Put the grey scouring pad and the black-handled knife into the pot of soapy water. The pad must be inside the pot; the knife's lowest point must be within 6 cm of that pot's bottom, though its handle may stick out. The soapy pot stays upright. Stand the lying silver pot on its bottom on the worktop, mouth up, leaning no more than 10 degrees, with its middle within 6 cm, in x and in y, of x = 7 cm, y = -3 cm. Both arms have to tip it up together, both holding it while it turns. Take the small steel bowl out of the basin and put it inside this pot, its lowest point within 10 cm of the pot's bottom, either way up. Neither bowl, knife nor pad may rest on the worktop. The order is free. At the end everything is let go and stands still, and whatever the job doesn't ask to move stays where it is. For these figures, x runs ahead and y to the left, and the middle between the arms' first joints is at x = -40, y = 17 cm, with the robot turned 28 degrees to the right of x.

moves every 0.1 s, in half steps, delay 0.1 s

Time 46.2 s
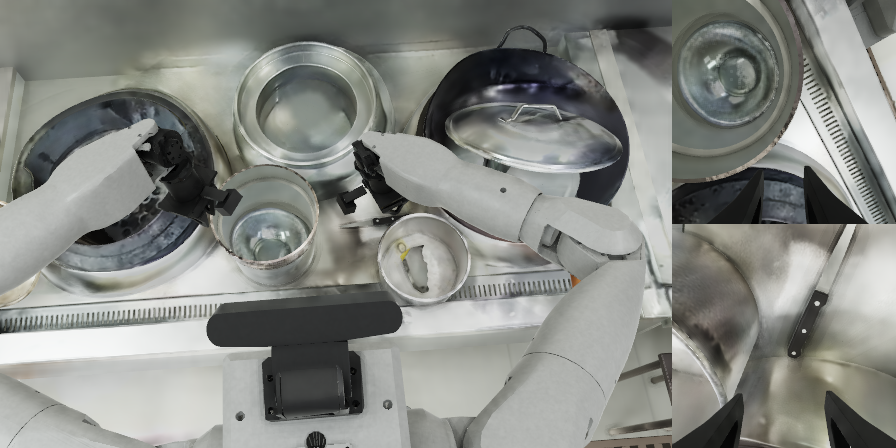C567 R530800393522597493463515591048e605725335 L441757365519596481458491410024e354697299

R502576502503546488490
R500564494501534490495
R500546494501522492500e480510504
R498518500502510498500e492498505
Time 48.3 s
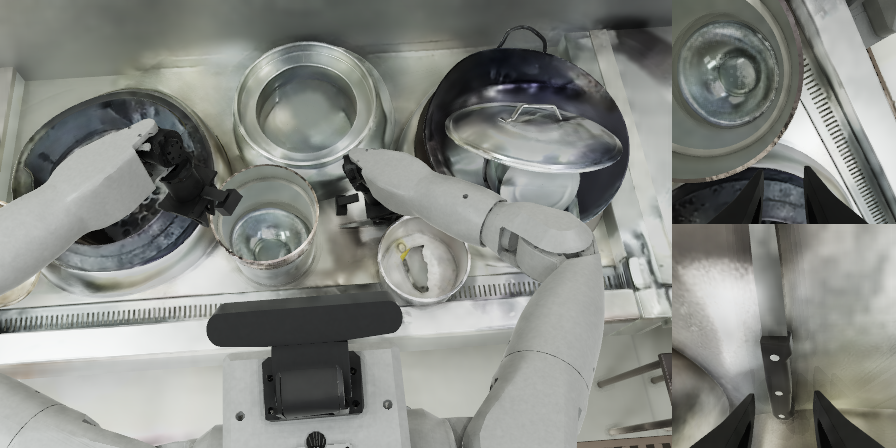C567 R532824396532594490491514599036e592734337 L441757365519596481458491410024e354697299

R498514496500500498493
R500510496500500498493
R498504498500498500486e498512494
R500504498500498500486
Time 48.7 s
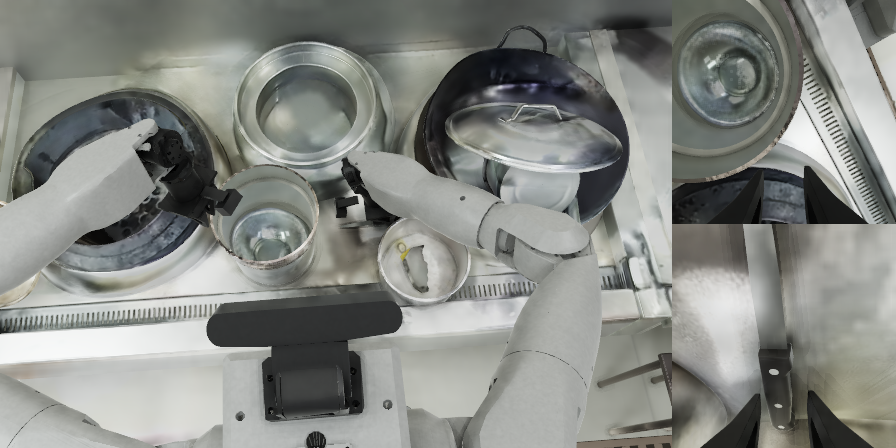C567 R532826396533594490490513599026e591735337 L441757365519596481458491410024e354697299

R501508492498500500486
R502506494498500500490
R500504498500500500492
R500504498500500500495
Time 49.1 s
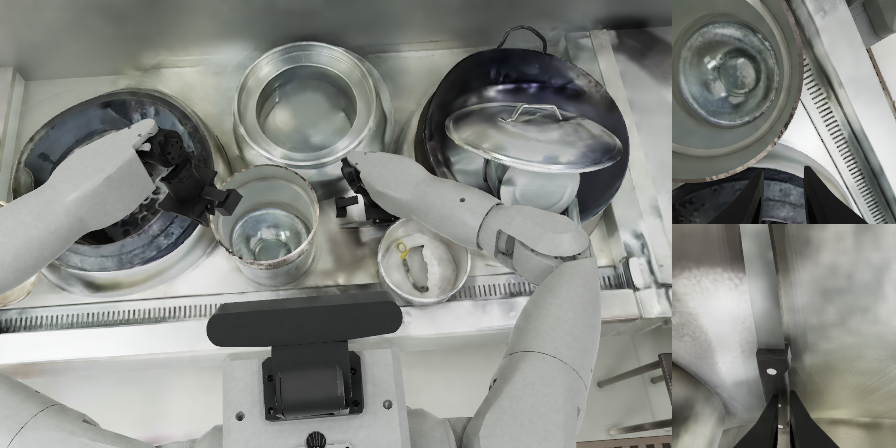C567 R532826396533594491490513599000e591736336 L441757365519596481458491410024e354697299

R500504496
hold
hold
hold
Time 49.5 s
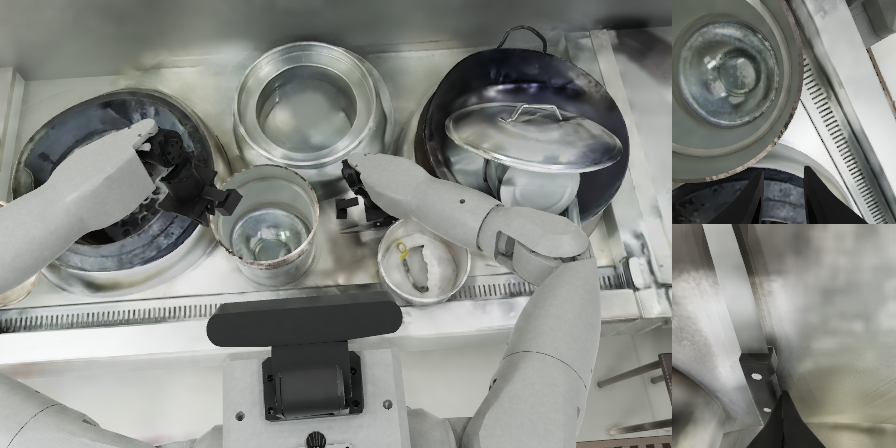C567 R532827395533594490490514599000e591736336 L441757365519596481458491410024e354697299

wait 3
R500486500
R500474500
R502476496498498496540
R504480496499498492540
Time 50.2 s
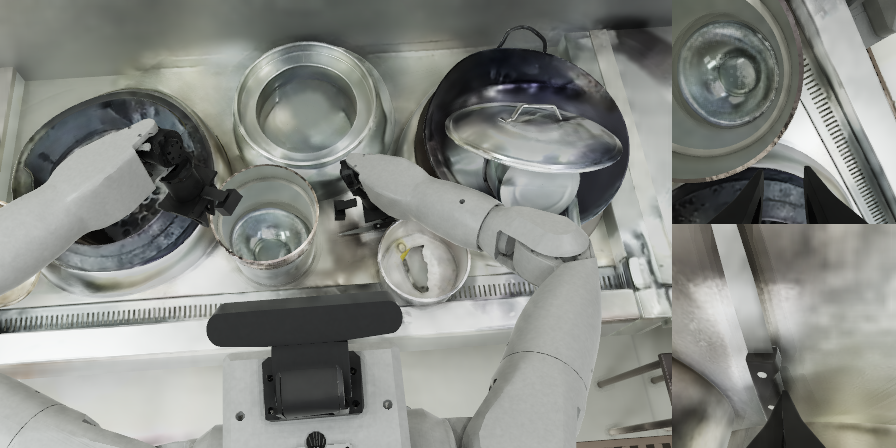C567 R531824393533594489489516598010e591736336 L441757365519596481458491410024e354697299

R502494496500500494532
R500506496502500498511
R498514498
R500516500
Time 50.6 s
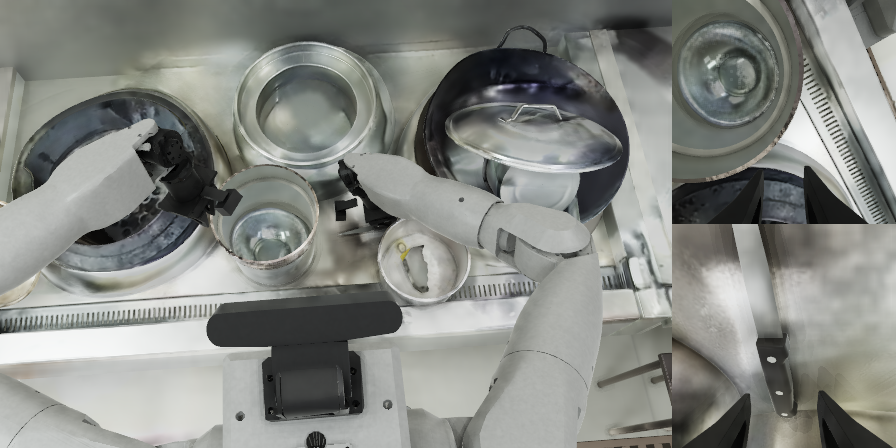C567 R532824393536593489490516598041e591734337 L441757365519596481458491410024e354697299

R498518498
R500514498
R500514500
R500516500
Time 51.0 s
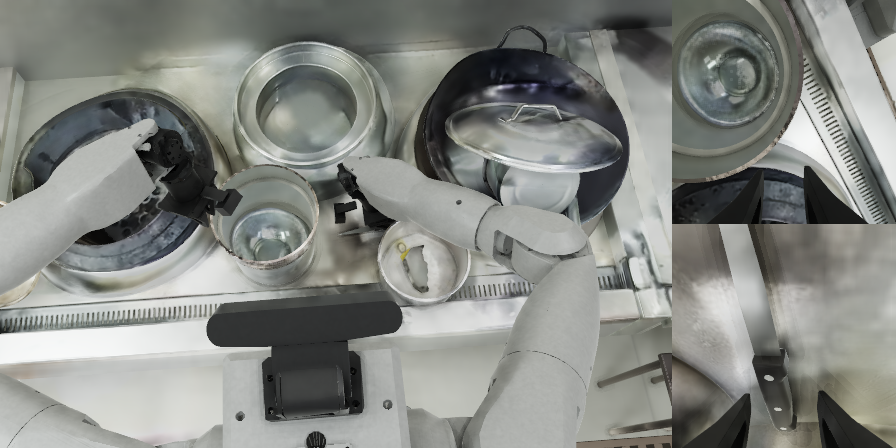C567 R532827393536593489490516598041e590736336 L441757365519596481458491410024e354697299

R500512500
R500506498500500500493
R500504502500500502493
R498504498500500502486
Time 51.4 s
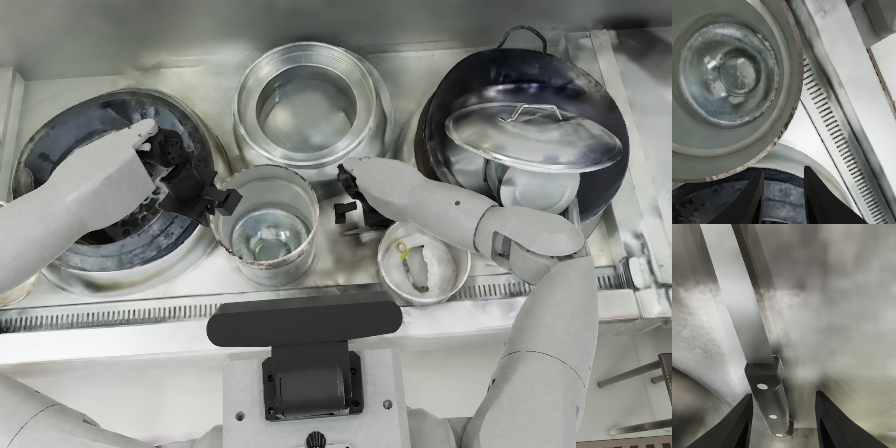C567 R532828394536593490490515598034e590736336 L441757365519596481458491410024e354697299

R500504496500500500486
R500502496500500500486
R502500498498500500487
R502500498498500500489
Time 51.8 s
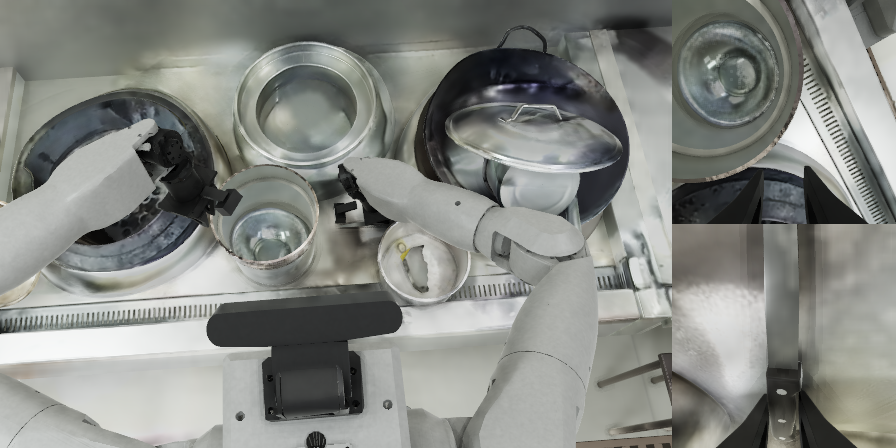C567 R532828394536593490490515598018e590737336 L441757365519596481458491410024e354697299

R500500498500500500489
R500500500500500500493
R502500500500500500493
R500500500500500500493
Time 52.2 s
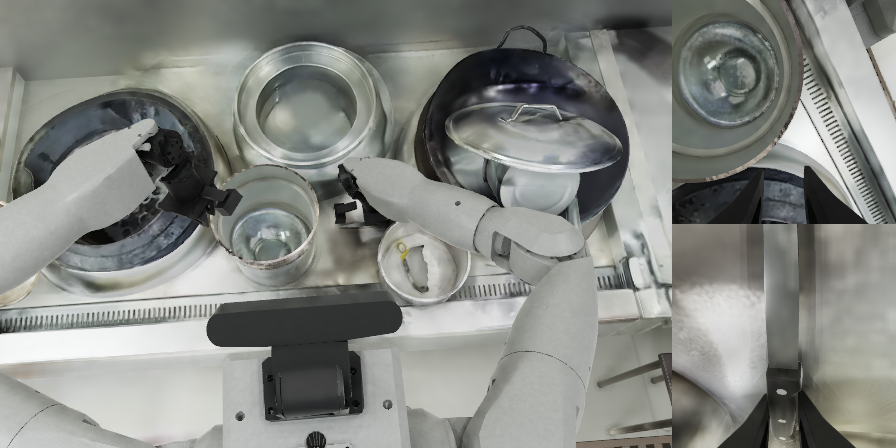C567 R532828394536593490490515598017e590737336 L441757365519596481458491410024e354697299

hold
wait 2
R500484500
R500470500500500502490
R496440502502496504490
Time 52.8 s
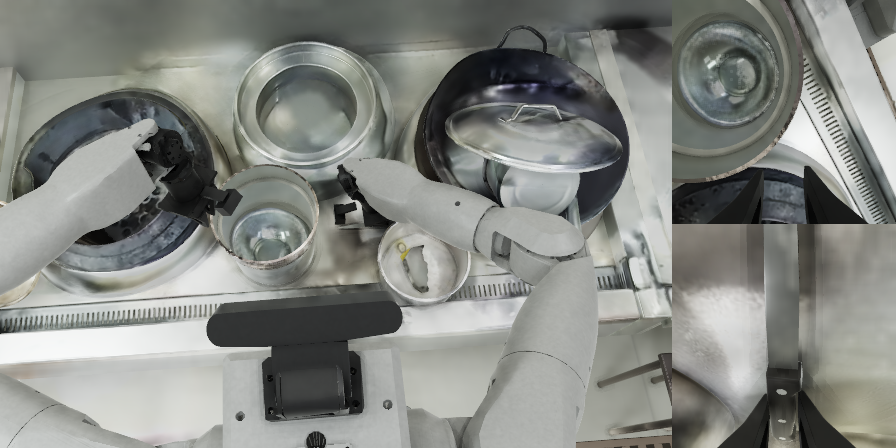C567 R531828392536593488489516598017e591736336 L441757365519596481458491410024e354697299

R499418514504494504490
R499410520510486503490
R497420518512478501490
R495436508514470499490
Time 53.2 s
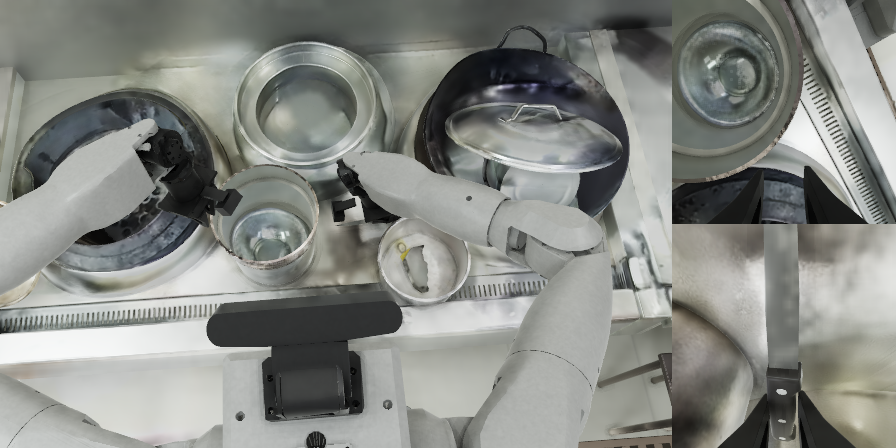C567 R530815391534594492482515597017e596730337 L441757365519596481458491410024e354697299

R498448504514466495490
R498452504514464495490
R498450504514464495490
R499444508516464495490e529484492
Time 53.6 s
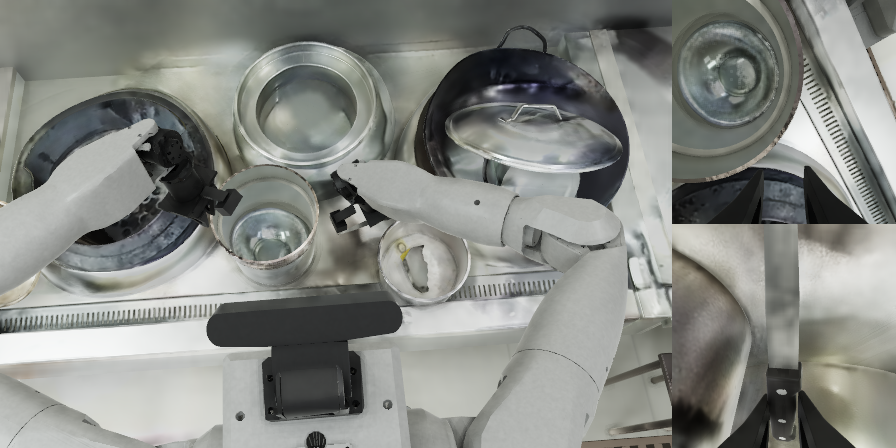C567 R529807389537593507459509591017e601724338 L441757365519596481458491410024e354697299

R501442510517464493490e529488488
R510446503515466493490
R516450495513466491490
R522444500515466489490
